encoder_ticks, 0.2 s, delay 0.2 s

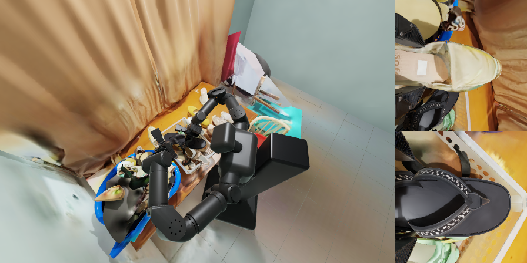R joints -66 -61 80 -133 -134 23 -76, 381 -148 140, 39 5 -92, 13 -99 0, 108. L joints 50 131 75 -118 148 45 42, 444 48 382, 49 -37 -79, -60 -80 1, 63. Camera 95 383 1259, 16 -50 -85, -95 -30 0
1300,1350,2957,538,527,2305,1183,108,2612,3543,2897,700,3735,2555,2528,63

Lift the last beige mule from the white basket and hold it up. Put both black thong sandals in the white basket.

1242,1314,2948,482,453,2308,1156,108,2612,3543,2897,700,3735,2555,2528,25
